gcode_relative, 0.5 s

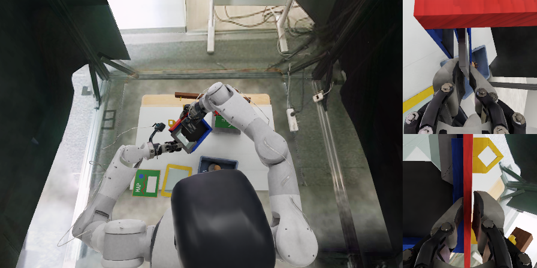R 538 113 238, -4 70 -72, 53 62 57, 9. L 420 123 178, 33 -86 -40, -31 -49 81, 4. Camera 29 17 1239, 39 1 -92, 0 -100 -1

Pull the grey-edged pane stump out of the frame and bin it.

T1 G91 G1 X-0.5 Y0.3 Z-0.1 A0.1 B0.1 C0.0 S0.0
T2 G91 G1 X-49.8 Y37.8 Z5.1 A0.0 B0.0 C0.0 S0.0
